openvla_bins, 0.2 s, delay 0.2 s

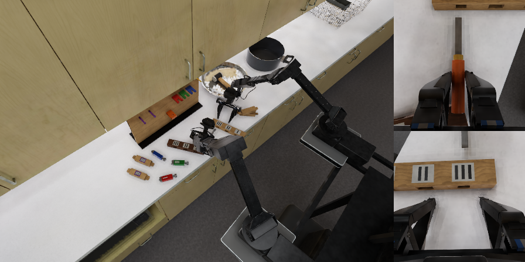R 159 -71 1347, -32 90 29, -88 -40 27, 64. L 60 50 1254, 28 0 96, 87 42 -26, 18. Camera 1132, 0 -52 -86

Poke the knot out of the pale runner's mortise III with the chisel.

128 128 128 128 128 128 254 128 128 128 128 128 128 14
